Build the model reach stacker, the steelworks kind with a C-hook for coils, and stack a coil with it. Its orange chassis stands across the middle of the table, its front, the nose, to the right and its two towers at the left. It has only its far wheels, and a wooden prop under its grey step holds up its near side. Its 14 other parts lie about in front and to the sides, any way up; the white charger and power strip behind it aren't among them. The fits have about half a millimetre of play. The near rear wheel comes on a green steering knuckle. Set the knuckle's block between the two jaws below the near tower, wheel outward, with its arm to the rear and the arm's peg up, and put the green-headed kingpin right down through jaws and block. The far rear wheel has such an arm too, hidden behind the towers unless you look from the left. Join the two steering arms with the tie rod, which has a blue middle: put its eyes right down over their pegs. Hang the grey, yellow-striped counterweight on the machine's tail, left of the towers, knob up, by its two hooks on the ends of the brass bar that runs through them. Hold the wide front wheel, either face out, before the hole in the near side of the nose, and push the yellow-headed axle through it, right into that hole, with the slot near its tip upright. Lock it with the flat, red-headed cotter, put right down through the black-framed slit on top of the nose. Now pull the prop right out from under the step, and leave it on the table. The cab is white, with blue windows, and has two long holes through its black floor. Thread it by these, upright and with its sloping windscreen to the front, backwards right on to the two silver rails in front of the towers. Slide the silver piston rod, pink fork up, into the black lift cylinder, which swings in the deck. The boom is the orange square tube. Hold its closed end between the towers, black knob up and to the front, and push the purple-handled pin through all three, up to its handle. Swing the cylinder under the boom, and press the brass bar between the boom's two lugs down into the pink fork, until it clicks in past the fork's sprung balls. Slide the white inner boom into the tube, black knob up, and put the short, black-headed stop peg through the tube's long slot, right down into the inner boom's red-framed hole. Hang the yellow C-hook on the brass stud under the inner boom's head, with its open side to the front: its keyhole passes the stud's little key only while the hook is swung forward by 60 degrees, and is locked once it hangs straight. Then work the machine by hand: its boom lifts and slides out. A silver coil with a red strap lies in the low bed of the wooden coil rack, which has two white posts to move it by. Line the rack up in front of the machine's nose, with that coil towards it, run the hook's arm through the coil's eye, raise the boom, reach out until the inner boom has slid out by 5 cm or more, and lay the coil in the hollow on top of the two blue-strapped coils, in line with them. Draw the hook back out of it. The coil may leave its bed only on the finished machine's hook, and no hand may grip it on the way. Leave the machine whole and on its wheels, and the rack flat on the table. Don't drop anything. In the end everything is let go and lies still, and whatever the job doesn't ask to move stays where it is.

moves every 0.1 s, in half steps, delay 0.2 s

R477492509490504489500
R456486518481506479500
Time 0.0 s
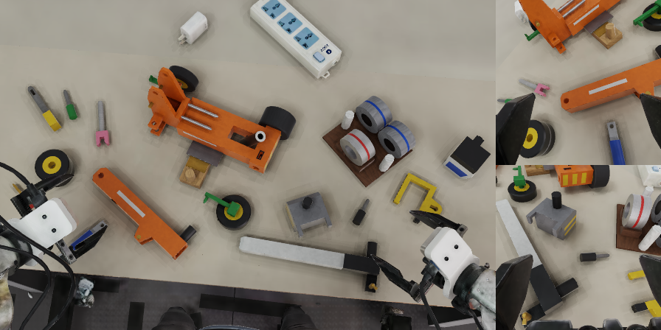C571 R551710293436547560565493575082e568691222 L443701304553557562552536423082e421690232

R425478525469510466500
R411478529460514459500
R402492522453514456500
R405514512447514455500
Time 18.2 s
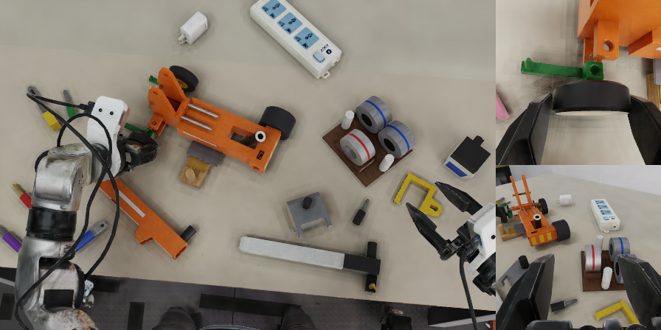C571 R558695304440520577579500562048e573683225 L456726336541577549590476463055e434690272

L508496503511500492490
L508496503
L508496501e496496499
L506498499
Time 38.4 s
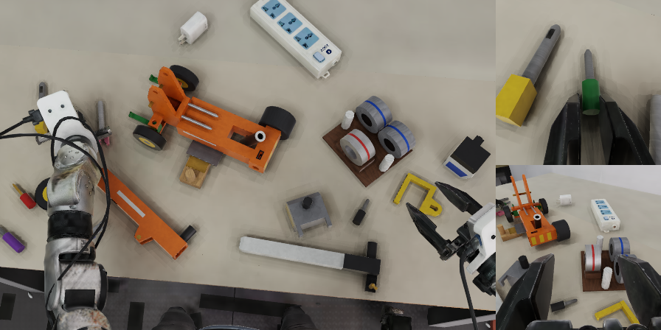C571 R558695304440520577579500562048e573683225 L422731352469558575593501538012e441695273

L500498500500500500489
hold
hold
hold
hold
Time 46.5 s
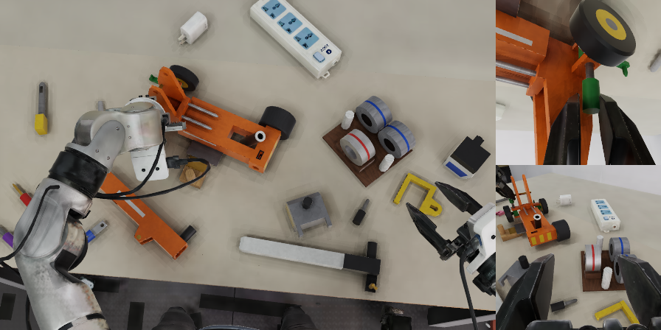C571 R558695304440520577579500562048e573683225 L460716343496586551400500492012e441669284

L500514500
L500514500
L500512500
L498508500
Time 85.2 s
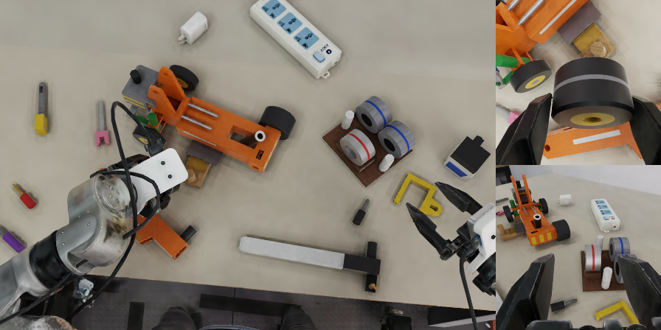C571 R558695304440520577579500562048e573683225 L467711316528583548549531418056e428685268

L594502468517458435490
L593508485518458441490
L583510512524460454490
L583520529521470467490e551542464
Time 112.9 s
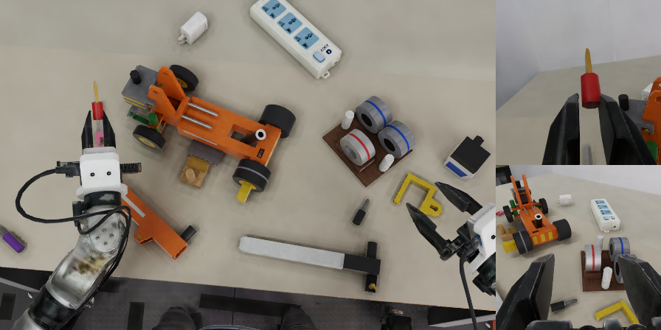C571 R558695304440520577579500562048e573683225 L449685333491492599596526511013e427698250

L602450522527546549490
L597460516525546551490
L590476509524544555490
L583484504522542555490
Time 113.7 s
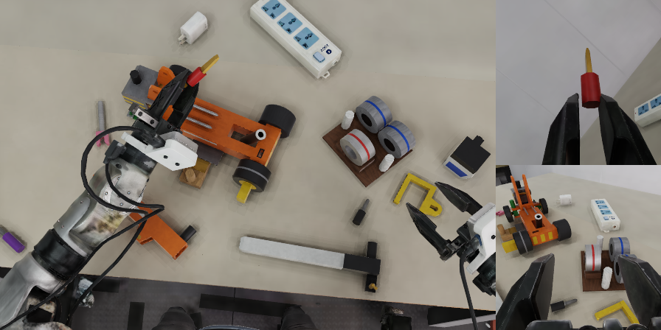C571 R558695304440520577579500562048e573683225 L483672338557480580558579479013e428688266

L556520482519532562490
L554528480517532562490
L549532477517530562490
L545532477519530564490
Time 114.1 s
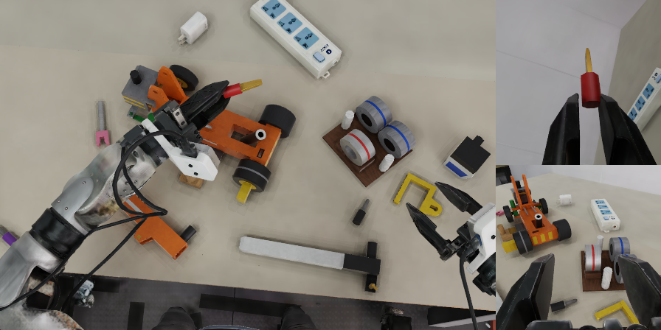C571 R558695304440520577579500562048e573683225 L495676334578498563518596480013e429682271

L543536476519528564490
L541538476517528564490
L544540471517528564490
L545538473517528564490e541482535
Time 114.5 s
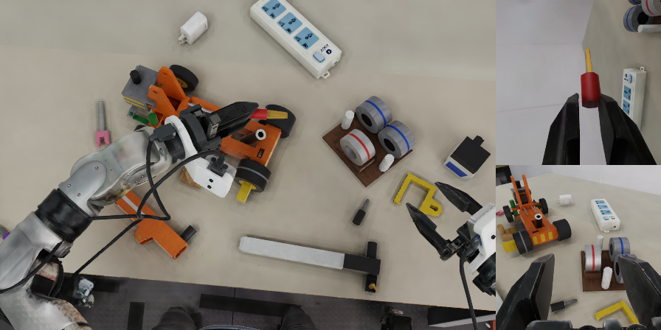C571 R558695304440520577579500562048e573683225 L503683329584526548476597491013e432677276

L543538474517528564490e550482535
L541536476517528562490
L528534486519524564490
L521534491521522564490
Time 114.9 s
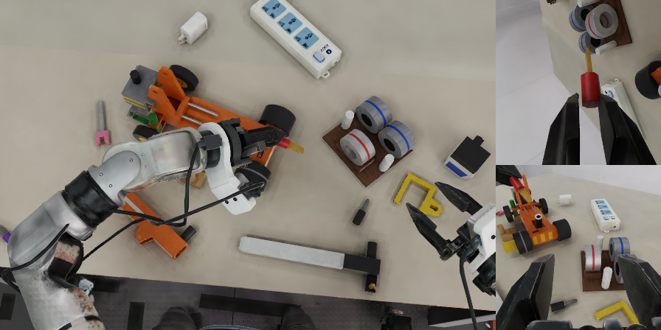C571 R558695304440520577579500562048e573683225 L511692322576555535439579509013e439673282

L503534506523518565490
L488534518525516565490
L472528532525512561490
L465524537526510557490
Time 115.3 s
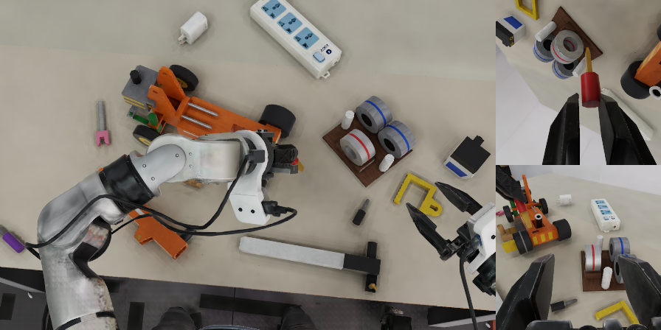C571 R558695304440520577579500562048e573683225 L513699320555577533416547529013e448668287

L463520540523508547490
L467518537522506539490
L474514532518504530490
L484510527515504522490
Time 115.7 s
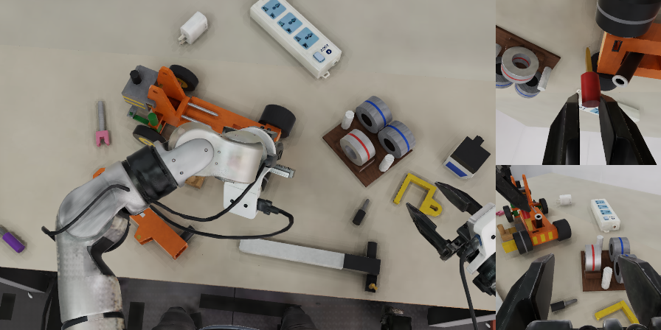C571 R558695304440520577579500562048e573683225 L507706325529586541409512539013e455664289

L494506517510502513490
L502502512507500503490
L507494507
L509492507
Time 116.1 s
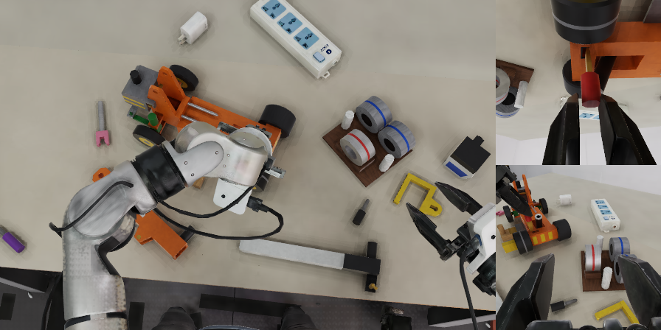C571 R558695304440520577579500562048e573683225 L502710328518587546409497542013e457664289

L509488507
L509488507
L509488507
L509488507
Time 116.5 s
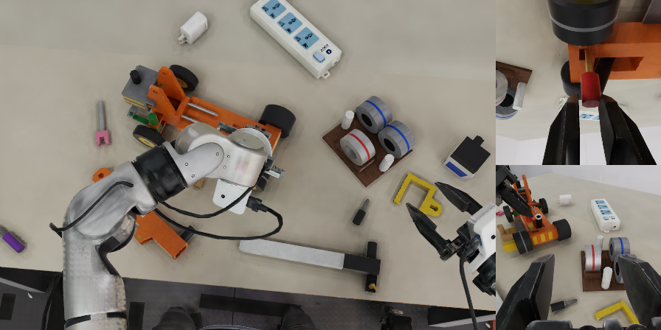C571 R558695304440520577579500562048e573683225 L502711328518587546409496542013e457664289

L509488505
L507490503
L504492501
L504496499
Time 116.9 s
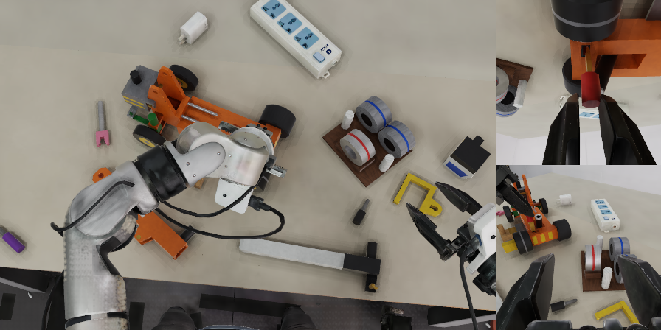C571 R558695304440520577579500562048e573683225 L503710329519586547409497542013e457664289

hold
hold
hold
hold
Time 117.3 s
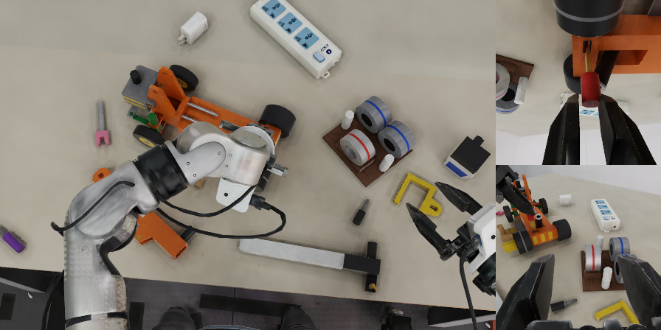C571 R558695304440520577579500562048e573683225 L503709329519586547409497542013e457664289

L500504502500498502490
L501510504499496504490
L501508504
L497506505
L494506503
L496510499
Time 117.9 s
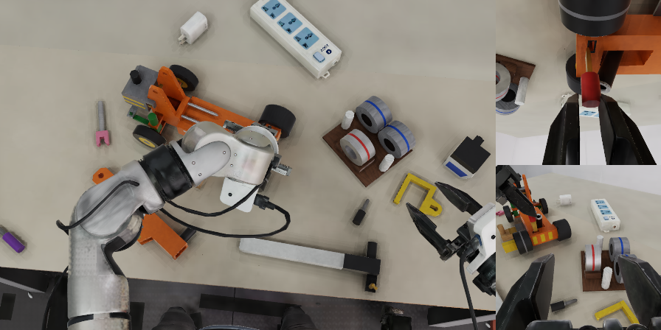C571 R558695304440520577579500562048e573683225 L505710329518586547409497541013e459664289

L498512498
L496514499
L496516499
L496516499
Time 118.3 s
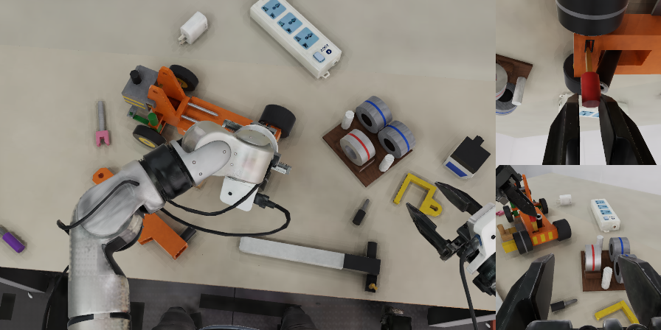C571 R558695304440520577579500562048e573683225 L504710330518586548408497540013e459664289

L496514499
L496510499
L496510499
L496510499
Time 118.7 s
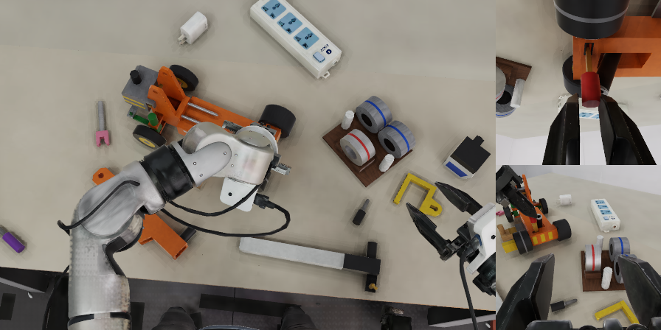C571 R558695304440520577579500562048e573683225 L504711330517586548408496540013e459665289

L496510499
L496510499
L496510499
L495510497
L495510497
hold
L500496502
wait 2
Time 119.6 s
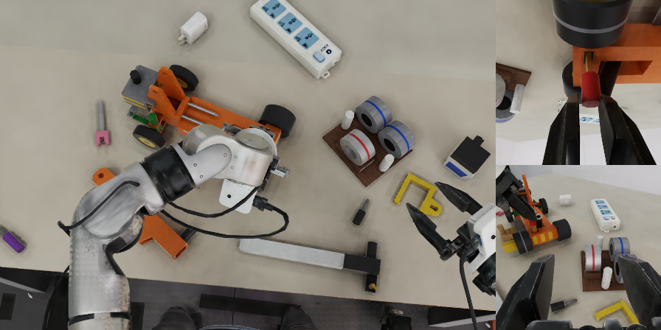C571 R558695304440520577579500562048e573683225 L504713329517587547408496540013e459666289

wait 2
L500506500502502498490
L500514500
L500520502
L500514502
L498516500
L498518498
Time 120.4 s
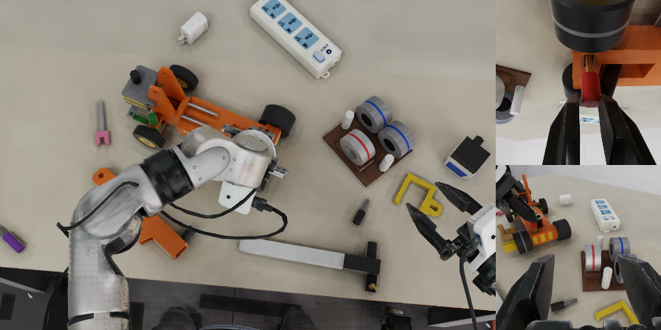C571 R558695304440520577579500562048e573683225 L504714330518586548409497541013e458667289

L498520500
L500518500
L498518500
L498512500
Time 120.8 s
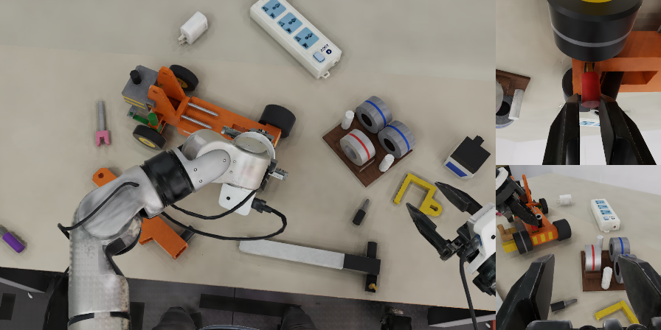C571 R558695304440520577579500562048e573683225 L504717330518586548409497541013e458668289

L500508500
L500506498
L500506498
L498506500
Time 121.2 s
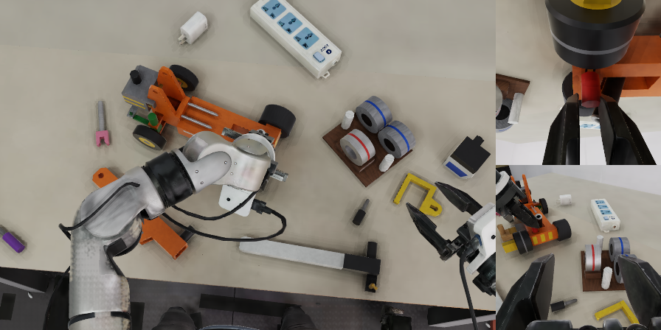C571 R558695304440520577579500562048e573683225 L504718330518586548409497541013e458668289

L498504500
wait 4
L500502500500500500514
L500502500500500500506
hold
hold
hold
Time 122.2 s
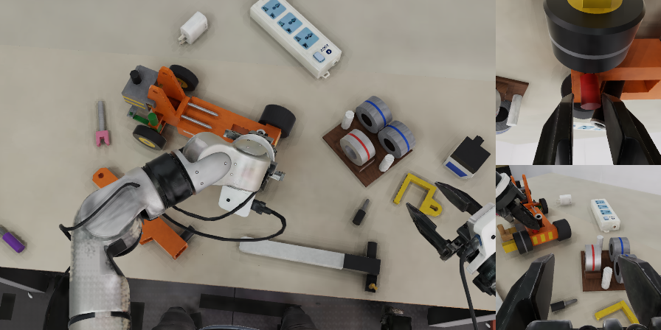C571 R558695304440520577579500562048e573683225 L504719330518586548409497541020e458669289

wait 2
L499490494
L497480490
L498470484500498498500
L497464482497496494500
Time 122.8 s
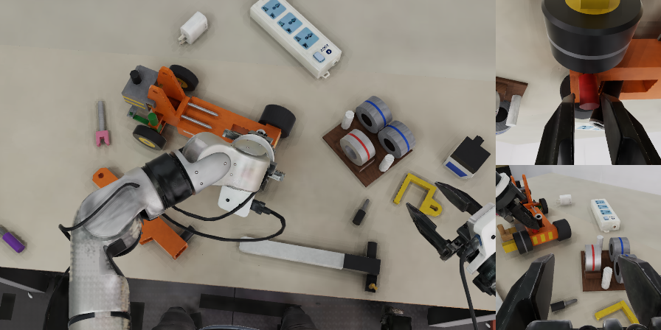C571 R558695304440520577579500562048e573683225 L503718329517586548409496541019e458669289

L491450477492486487500
L486440472487476480500
L490450469479462469500
L488470473474452461500
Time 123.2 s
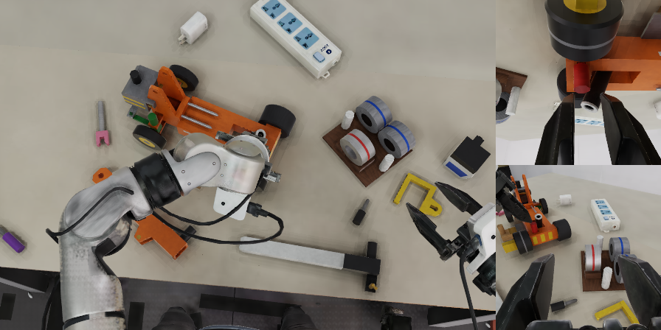C571 R558695304440520577579500562048e573683225 L501712327517587547406499535019e454667289

L483486478472444458500
L479486483472442458500
L479488483470442458500
L479488483470442458500
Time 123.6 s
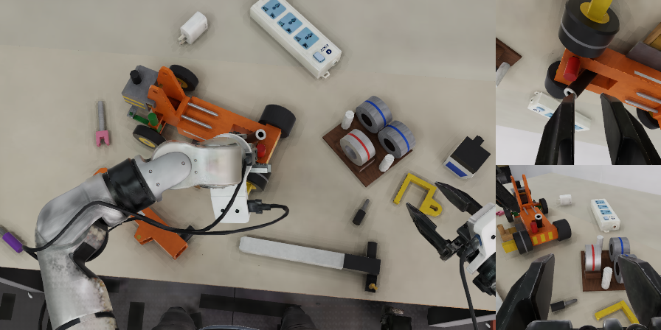C571 R558695304440520577579500562048e573683225 L497708323521589541402521504019e446668286

L474494486468442460500
L476494487468444460500
L474496490468444460500
L472498490468442460500
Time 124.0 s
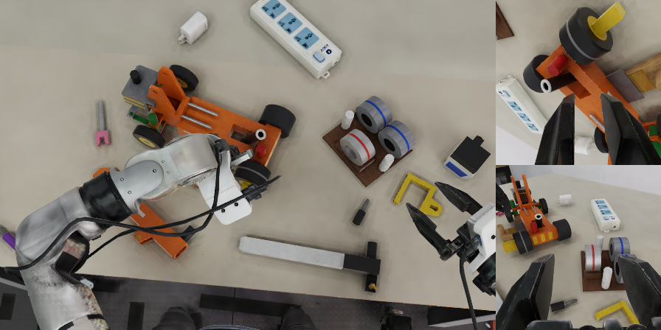C571 R558695304440520577579500562048e573683225 L492708320527590533415539465019e440672283

L472498490468442460500
L471498492468444460500
L471500494468444460500
L469502496468444458500
